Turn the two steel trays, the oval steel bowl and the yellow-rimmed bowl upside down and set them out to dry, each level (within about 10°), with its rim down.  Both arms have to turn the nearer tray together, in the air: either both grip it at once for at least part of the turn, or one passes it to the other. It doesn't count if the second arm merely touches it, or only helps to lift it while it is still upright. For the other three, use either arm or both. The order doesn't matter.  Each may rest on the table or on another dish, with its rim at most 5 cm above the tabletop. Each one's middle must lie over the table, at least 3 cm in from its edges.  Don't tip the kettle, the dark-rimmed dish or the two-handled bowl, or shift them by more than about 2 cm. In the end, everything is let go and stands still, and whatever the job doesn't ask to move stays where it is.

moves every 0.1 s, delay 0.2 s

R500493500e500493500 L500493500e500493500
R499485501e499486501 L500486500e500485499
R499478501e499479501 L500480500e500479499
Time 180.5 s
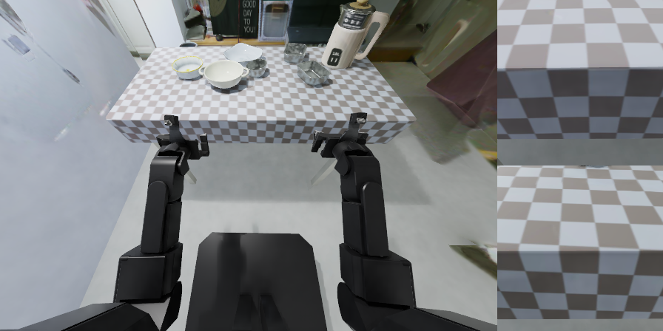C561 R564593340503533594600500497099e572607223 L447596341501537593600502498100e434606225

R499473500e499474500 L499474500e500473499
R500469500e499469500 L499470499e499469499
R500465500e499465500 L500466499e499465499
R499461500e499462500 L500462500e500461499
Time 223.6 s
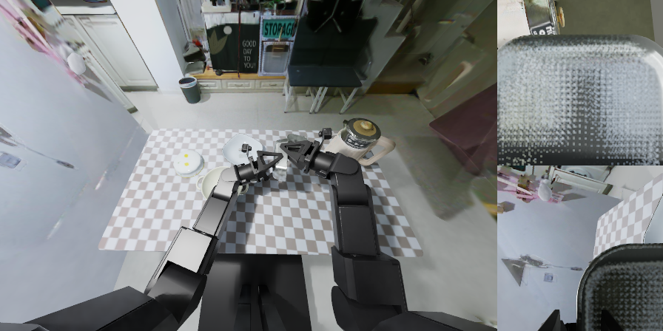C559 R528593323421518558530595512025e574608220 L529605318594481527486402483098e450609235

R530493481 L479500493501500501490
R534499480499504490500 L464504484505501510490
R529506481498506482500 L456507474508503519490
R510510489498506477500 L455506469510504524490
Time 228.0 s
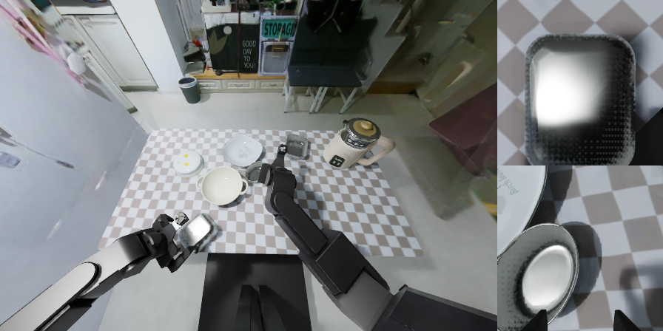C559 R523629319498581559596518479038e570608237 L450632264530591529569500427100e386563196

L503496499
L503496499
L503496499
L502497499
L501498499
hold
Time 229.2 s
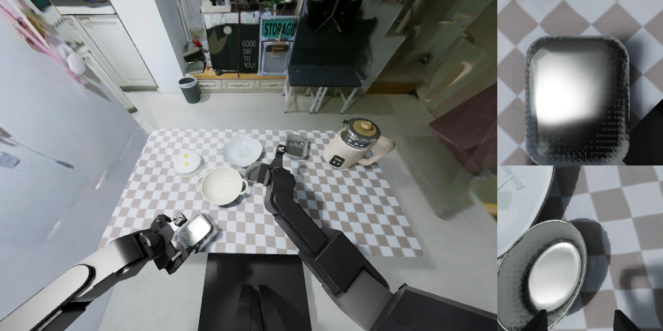C559 R521632322494583556596519482038e570608239 L450630263531591529568500427100e385562195

R501526517493501500500
R499523515494501500500
R498518512494500501495
R500515510495501501495
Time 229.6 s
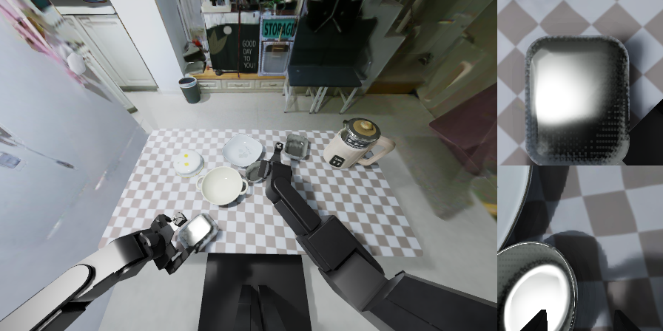C559 R522642329494587549597518481038e569607245 L450630263531591529568500427100e385562195

R501510508497501501500
R499508505497501501500e500497508
R499504503e501497507
R501501502
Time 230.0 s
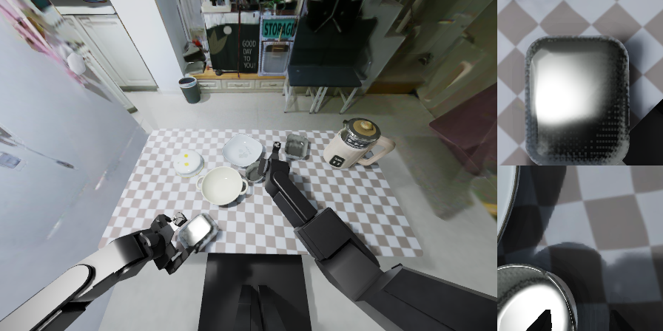C559 R522647332493589545596518480033e568606249 L450630263531591529568500427100e385562195

R501502499 L505495506497498496500
R501503498 L511490511494497492500
R500503497499500500489 L514484525494497489500
R501503497499500500489 L518482528492496486500
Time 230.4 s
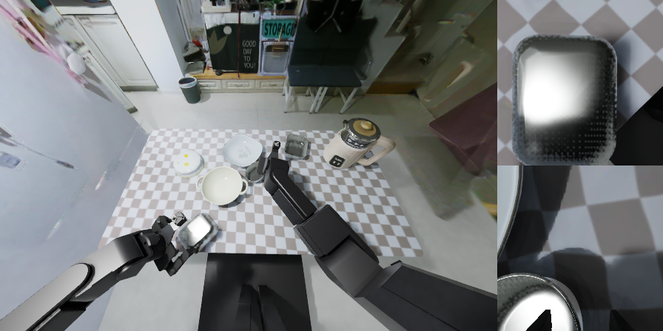C559 R522646333493589546596518480033e568606250 L453629263536590524570490430100e385563198

R501503498499500500472 L518483530493496487500
R500501499499500500479 L519485528491495486500
R501501499500500500492 L520485528490494485500
Re505497504 L521486529490494485500
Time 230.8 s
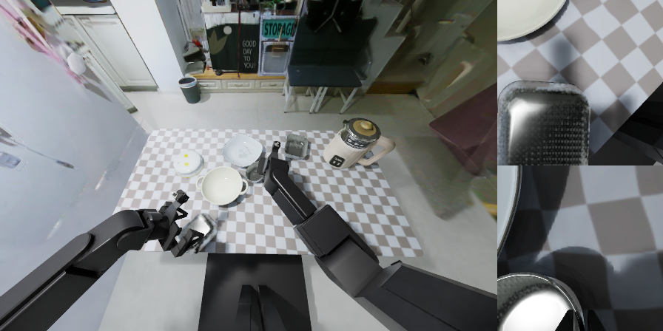C559 R522646333493589545596518480003e568606250 L462620272554583513569465437100e386570206

R504490497500500502500e512497501 L521486529490494485500
R508480495501498503500 L522486529490494485500
R518459496507499508497 L523487529490494484500
R521445494509499513497 L524488529490494484500
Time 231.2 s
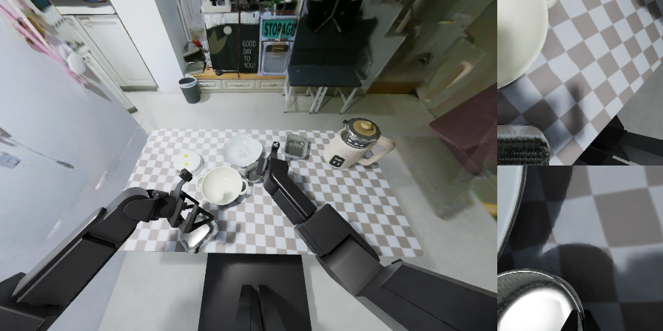C559 R522645331490589544596520481003e571605249 L471613281571570504563440450100e391578215

R520446496512499520497 L525490528490494485500
R517451501515498525497 L527490528489494484500e518518526
R517465500515499525497 L528491528489494483500e518516527
R517474500514500524497 L527494528490495485500
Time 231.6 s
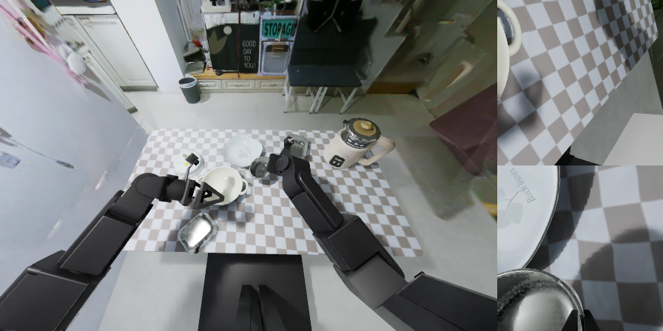C559 R525628329464577553588547491003e580606240 L481607291586552500549419467100e399587223

R516480500512500523497 L530495528489494484500
R515481501513499523497 L533496527488494484500
R517485502512500522497 L533497528488495484500
R519494501509500521497 L534497528489495483500
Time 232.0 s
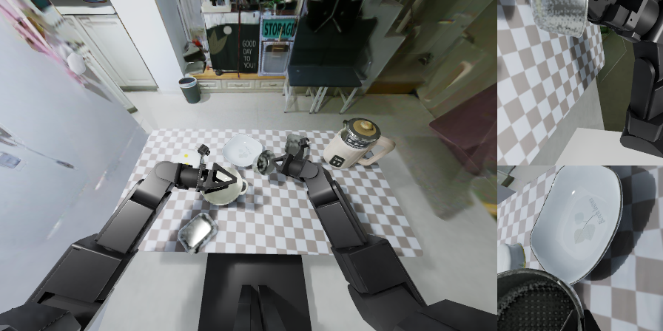C559 R526617328437544564564577509003e585606227 L492604300595532500532407484100e409594231

R517495500509499522497 L532499527489495485500
R517495501509499522497 L531500525489495486500e532513517
R517497501507499520497 L527499523491496487500
R515499502506499518497 L524500520492497489500
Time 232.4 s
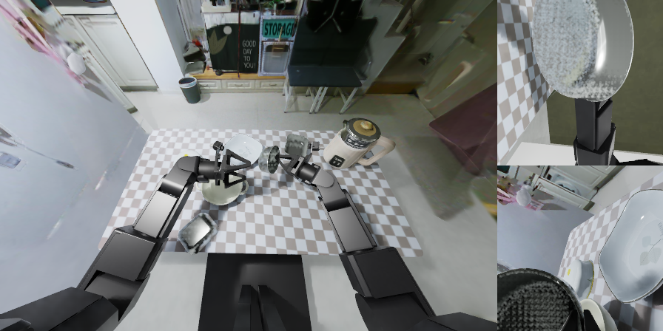C559 R528611327424508564533590528003e587605222 L505602309599511504510401501100e422601236

R512498503506500515497e492502505 L521500517493497491500
R509497506504501513497e490502507 L518499515494497492500
R507493507503501511497 L513498512496498494500
R501494506503500508497 L510499510497498495500
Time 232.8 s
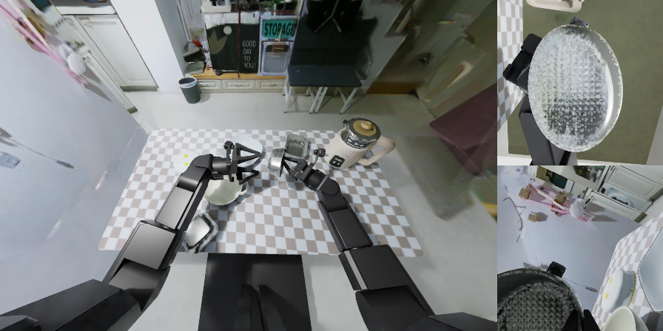C559 R533610325423485562512592537003e587605222 L512602314600498507498401511100e430604239

R502495505502501505497 L505498508498499497500
R500497505500501503497 L503498506
R499495504 L502497505
R499494504 L502497505
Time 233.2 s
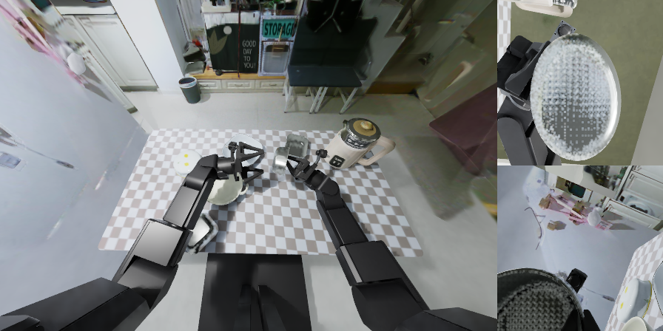C559 R534610325423480560506592539003e586606224 L514602315600495508494401514100e434605240

R499493504 L502498505
R499493504 L502497504
R499494503 L501498502
R500496502
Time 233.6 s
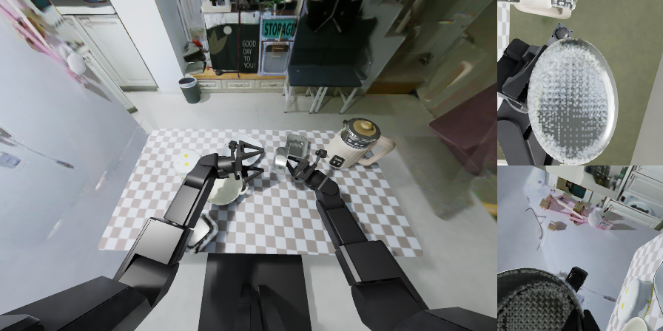C559 R533610326423478560505592539003e585606224 L515602316599494509493401514100e434605241

R501496501
R500497500
R501498500
R501498500
R501498500
R501498500
R501498500
R500498500
hold
hold
hold
R500498500
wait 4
L510499502496500502500
L520499504492500504500
L525495502497501502500
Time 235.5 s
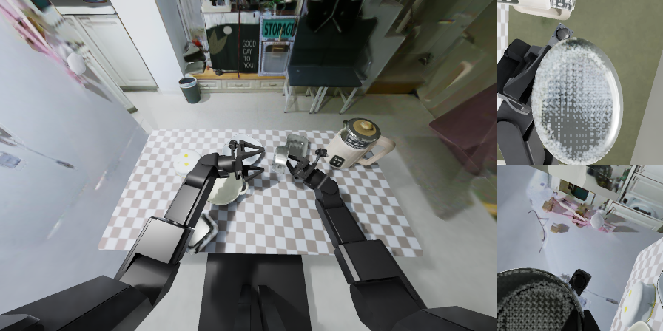C560 R526608322423478560505592540003e578605220 L508602313599496510494402518100e429605237

L525493499
L520497498
L517498499
L512500500
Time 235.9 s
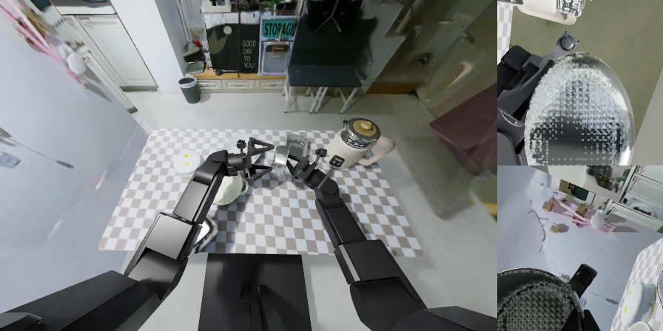C560 R526608322423478560505592540003e578605220 L517601314599497510495402521100e433605240

L510501499
L507502499500501502460
L505501498500501501460
L503500499500500501460
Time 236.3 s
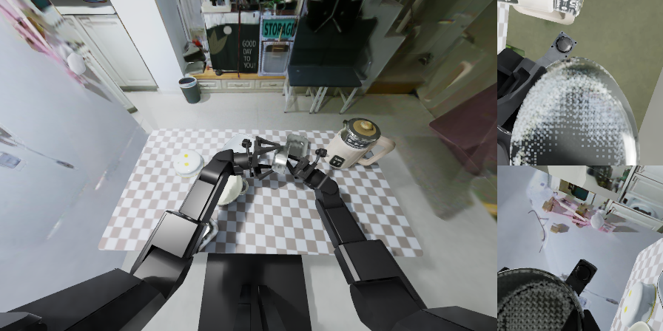C560 R526608322423478560505592540003e578605220 L520601314600497510496402521086e435605241

L502499499501500501460
L502499498501500500460
L502499499501500501460
R500500499500500499524 L502499499
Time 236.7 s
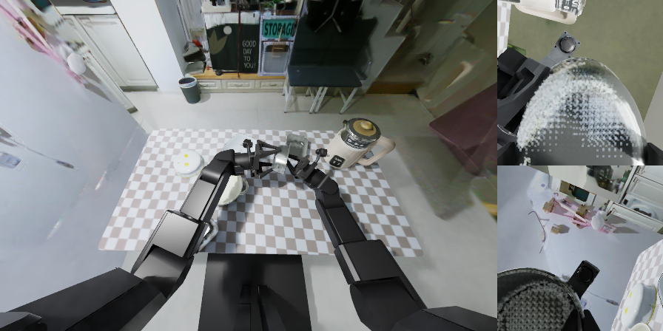C560 R527608322424477561505592540003e578605220 L521601314600498510496402521074e436605241

R500500499500500500524 L502499498
R503500497500500500518 L501499498
R506501496 L500499498
R517504488 L489499497
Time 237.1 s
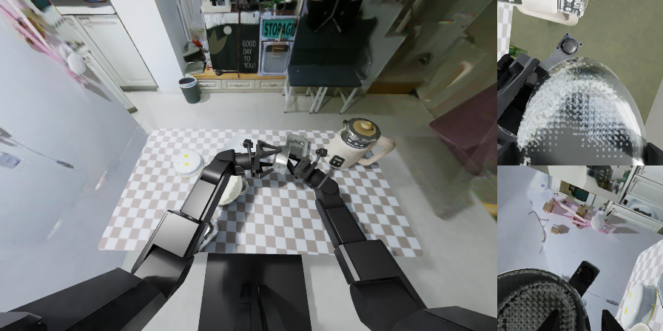C560 R527608322424477561505592540026e578605220 L521601314600499510497402521074e435605241

R527507481 L477499495
R534515480496503491500 L471505486506503508490
R539517485494505483500 L469514477512505517490
R526508497494506478500 L478516470515507521490
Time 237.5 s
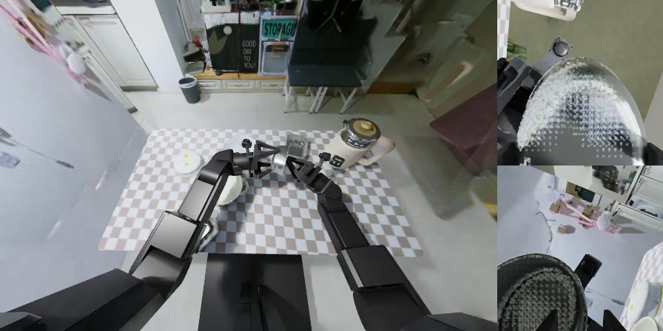C560 R532611317424480562506592538026e581604215 L516601312600502508500401517074e431605240

R511502509493507475500 L486513466515509520490e470490489
R502492513495507477500 L488511465515509520490
R502490514495506476500 L486511467516509520490
R501492515494506476500 L485512466516509520490
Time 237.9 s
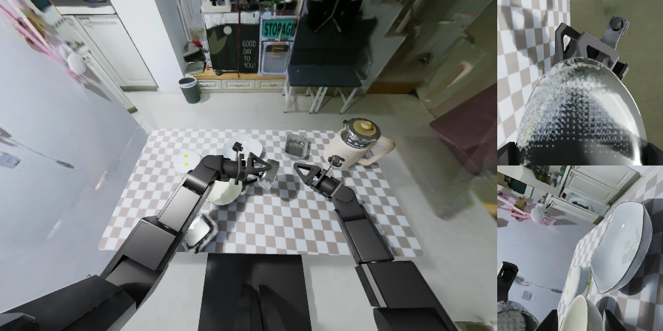C560 R538618318430515570540589521026e586602210 L509609301595531502531405493074e418601237

R497492515494505476500 L485512466515509520490
R492491517495504477506 L487512464514509520490
R492492518495504478506 L487511465515509520490
R491496519494505478506 L487510464515509520490
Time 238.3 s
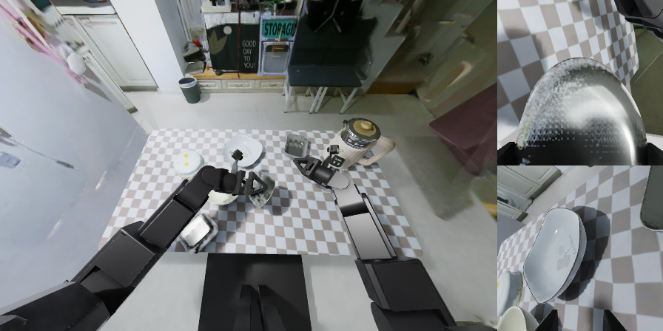C560 R541620324451548573572569502028e585602216 L503616290581558503556424467074e409597235

R487497520493505478500e482503542 L487511464514509520490
R484499522492504479505 L489510464513509519490
R485502526492505479500 L489510465512509518490
R490511530490505477500 L490511466510509516490
